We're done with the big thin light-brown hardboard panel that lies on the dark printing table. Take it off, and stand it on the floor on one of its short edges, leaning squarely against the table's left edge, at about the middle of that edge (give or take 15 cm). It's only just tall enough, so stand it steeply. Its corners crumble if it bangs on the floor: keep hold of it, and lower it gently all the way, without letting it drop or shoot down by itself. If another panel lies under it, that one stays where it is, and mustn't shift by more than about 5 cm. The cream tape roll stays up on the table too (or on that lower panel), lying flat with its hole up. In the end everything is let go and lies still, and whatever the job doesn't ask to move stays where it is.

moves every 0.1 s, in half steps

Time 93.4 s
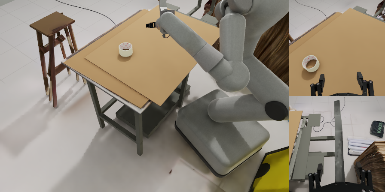C551 R665661654436559549561499580072e727664556 L513658497488557581599503513071e580653405

R489504498496500502500
R478508499490502506500
R471510497489502507500 Le505472484
R471508497492502507500 Le505464480
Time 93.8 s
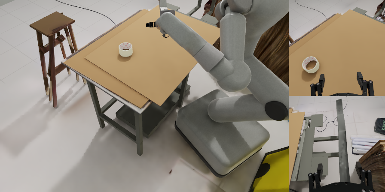C551 R661663653435560547562506579072e725664557 L513657497488557581599503513071e580651403

R471510497489502507500e495500509 L500506496
R471508497489502507500e497498510
R475510499491502504494
R471510497490502506494 Le504466481
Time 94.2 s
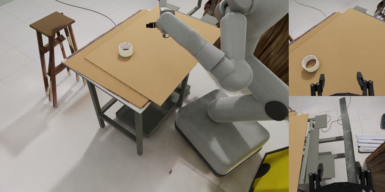C551 R656665652433560543562514577069e724664559 L513658497488557581599503513071e581649402

R471510497489502507500 Le504462481
R473510498490502506500 L499504497
R479514500489504503500
R480514498489504503500
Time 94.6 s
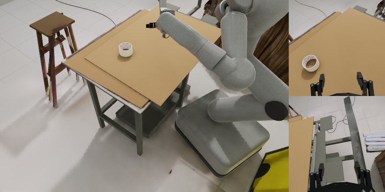C551 R649666652430559540563524574066e726661560 L513658497488558581599503513071e581645401

R480516498489502503500 Le503474488
R476514498491502504500 Le503472488
R475510499490502506500
R474510497490502506500e501490510
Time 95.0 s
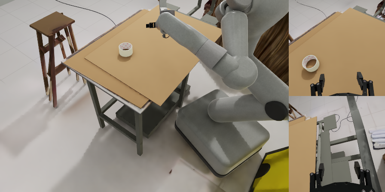C551 R644669651428559536562532571066e726659562 L513658497488558581599503513071e581643399

R475510499490502506500
R478510499491502504500
R473508498490502506495e494496510
R473510498490502506495 Le502482492
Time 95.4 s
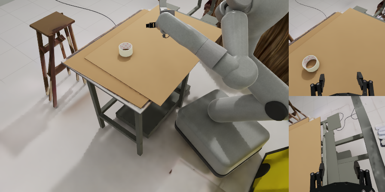C551 R639671650427559533562540567064e725659564 L513658497488557581599503513071e581642399

R475510499490502506500 Le502480492
R470508496489502507500e490502510
R471510497490502506500
R475510499490502506500
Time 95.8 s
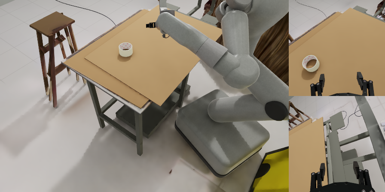C551 R634673650425558530562547563062e722660566 L513658497488557581599503513071e581640398

R473508498489502507500 L493506505500500500495
R475508499490502506500e499492509 L483514509498498499495
R476508498493502505500e506486510 L481520512
R481510501494502503500 L481518512
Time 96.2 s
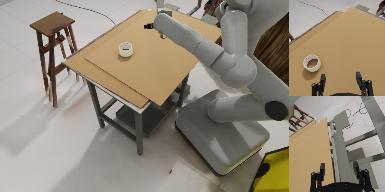C551 R628675649422557527560554559062e721659568 L510661499488558580599502514066e578640399

R478510499491502504500 L481518512500498500500
R474508497490502506500 L480518511
R474506497492502507500e510480510 L482516511498498499500
R476508498492502507494e520470514 L482516511498498499495
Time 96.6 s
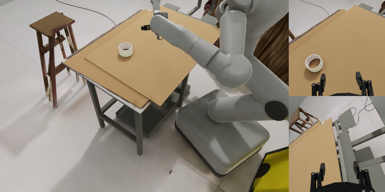C551 R623676648420555524558561554061e719659569 L506664501486559580599502515066e574640400

R487514502491502499494 L481518512498500499495
R479510500491502504500 L481518512
R473506498492502507500e500488512 L480518511498498499500
R474508497490502506500e506480513 L480518511
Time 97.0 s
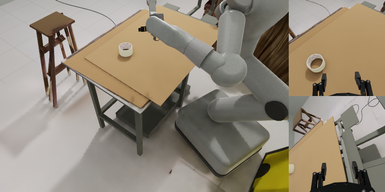C551 R618678648418554521557567549057e719657571 L501668503486560579599502516062e570640401

R483510502492502502500 L481518512
R483506502494502503500 L482516511498498499500
R478508499493502505500 L482516511498498499494
R476508498490502506500e497488512 L481516512498498499494
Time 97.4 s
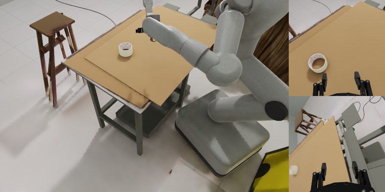C551 R614680647417553519555571544057e718657573 L497671505485561578598502517059e566640402

R474508497490502506500e499484513 L481518512
R480508502493502505500 L481518512
R477508500492502507500 L481518512500498500500
R474510497490502506500 L481518512
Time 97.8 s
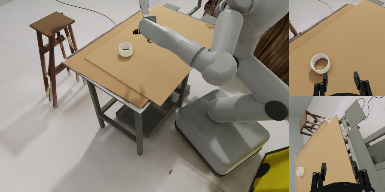C551 R610682647415550517553576538057e716656574 L493675507484562577598502519057e562640404

R478508499491502504500e491496508 L484516512498498499500
R478506499493502505494e492494509 L482516511498498499495
R479506500493502505494 L482516511498498499495
R476508498490502506500 L480518511
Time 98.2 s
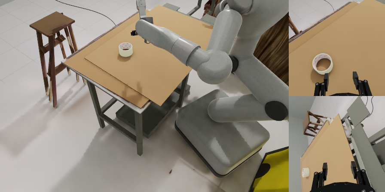C551 R605683647414548515551580532052e713657576 L489678509484563576598502520053e558640405

R473510498490502506500 L481518512
R473508498490502506500 L481518512498498499500
R474508497490502506500 L480518511
R476506498493502505500e490500506 L482516511
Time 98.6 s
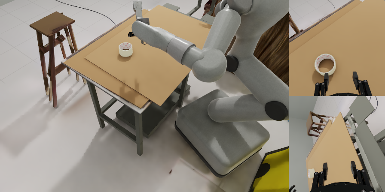C551 R600685646412546513548584526051e709659576 L485682512483564575598501521053e554639407

R478510499493502505500e490498506 L482516511498498499495
R481512501494502503500 L482518511498498499495
R479514500491502504500 L481518512
R476514498491502504500 L480518511498498499500
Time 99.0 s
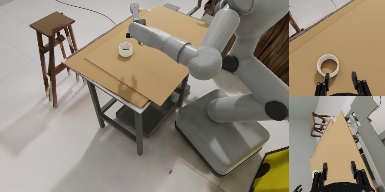C551 R596688646411544512546586520051e707659577 L481685514483564574598501522048e550638410

R476516498491502504500 L480518511
R476514498493502505500 L480518511498498499500
R480512498493502505500 L482518511
R482518499494502503495 L482516511500498500494
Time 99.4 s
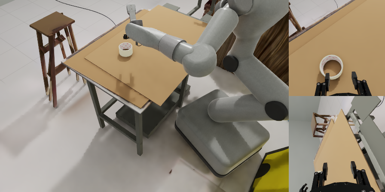C551 R592691646410542511544589515050e703661577 L477689516482565573597501523048e545637412

R484522500495502501495 L482518511500496500494
R484526500493502500500 L480518511
R483526502493502500500 L480518511498498499500
R481524501495502501500 L480518511
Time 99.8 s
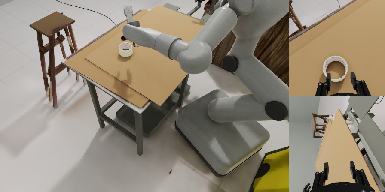C551 R589696646410542510543590510047e699663577 L473693518481566573597501525043e541635415

R484524500495502501500 L481518512
R487522499495502501500 L483516509498498499500
R487524502 L482516508498498499495
R487526502496502500500 L481516510498498499495
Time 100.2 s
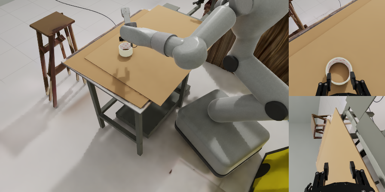C551 R586701646410542510542590507047e696664577 L470696520481567572597500526041e537633419

R488528500 L482516508
R488528500496502500500 L483514509
R489530503 L482516511497498501500
R489528503496502500500 L481516510
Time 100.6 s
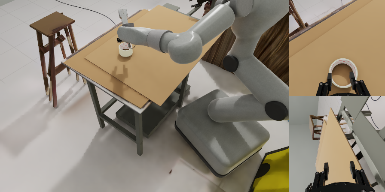C551 R585706646410542510543590504047e692665577 L466699522480568571596501526039e533630422

R488526500 L481514510
R488524500496502500500 L482514508500498500500
R490524501 L485510510500496500495
R490522501 L488510509501498498495
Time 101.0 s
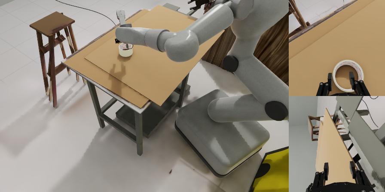C551 R583711647410542510543590501047e689665577 L463702524479569570596501527036e531631426

R493520500497500498500 L488510509
R493516500 L489508507500498500500
R492514502497502501500 L491508508
R493514500 L492508507
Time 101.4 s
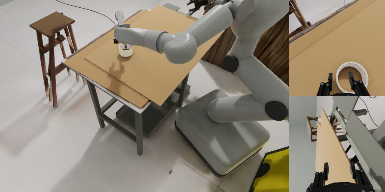C551 R582715647410543510543590499047e686665578 L461704525479569569596501528035e531635428

R496514500 L494508506
R496512500 L494506503499498497500
R495512501498500499500 L494508503
R495510501 L494506506
